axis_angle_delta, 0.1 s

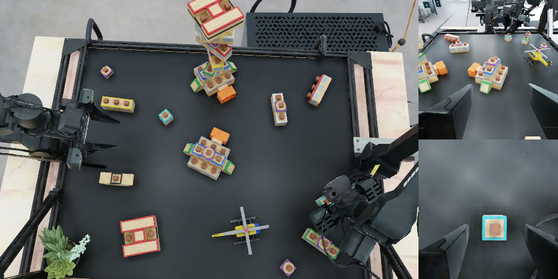R -118 -333 67, 28 20 -94, 57 -82 0, 56. L -1 235 202, -2 -94 -33, -100 1 1, 57. Camera -223 -13 959, 28 2 -96, 5 -100 0

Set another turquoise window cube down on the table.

right position: 0.0 0.0 0.0; rotation: 0.13 0.36 -0.92 0.1; gripper: 5.7
left position: 0.0 0.0 0.0; gripper: 5.8
